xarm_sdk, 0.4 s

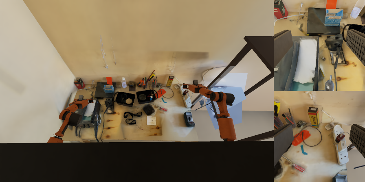R 619 -403 416, 75 -1 -67, 0 -100 1, 73. L 537 394 347, 72 1 -70, 1 -100 1, 72. Base. Camera 62 4 1164, 55 0 -83, -1 -100 0
right.set_servo_cartesian([618.8, -403.3, 416.2, 178.7, -48.3, 1.0])
right.set_gripper_position(850)
left.set_servo_cartesian([537.1, 394.0, 346.5, 179.5, -45.7, 1.1])
left.set_gripper_position(843)
base.move(0.0, 0.0, 0.0)

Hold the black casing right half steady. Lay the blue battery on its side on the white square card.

right.set_servo_cartesian([618.8, -403.3, 416.2, 178.8, -48.2, 0.9])
left.set_servo_cartesian([537.1, 394.0, 346.6, 179.5, -45.8, 1.2])
base.move(20.3, -1.7, 0.1)
